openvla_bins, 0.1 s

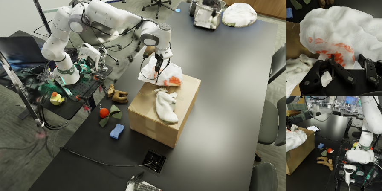R 109 -182 1397, -4 60 80, 33 -75 57, 64. Camera 1341, 0 -62 -79

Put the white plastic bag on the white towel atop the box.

128 128 128 128 128 127 71
